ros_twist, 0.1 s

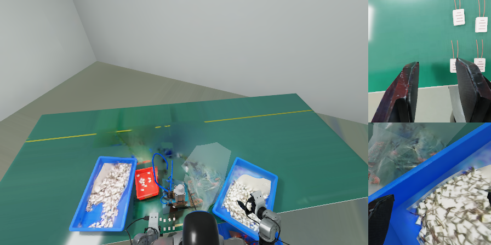R 229 -272 197, 72 37 -59, 40 -91 -9, 82. L 111 206 35, 38 2 -92, 6 -100 0, 29. Camera -49 69 1094, 67 -1 -74, 1 -100 2

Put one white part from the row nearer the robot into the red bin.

right_twist: {linear: {x: 0.000, y: 0.000, z: 0.000}, angular: {x: 0.00, y: 0.00, z: 0.00}}
right_gripper: {position: 0.082}
left_twist: {linear: {x: -0.007, y: -0.014, z: -0.005}, angular: {x: 0.03, y: -0.02, z: -0.01}}
left_gripper: {position: 0.028}
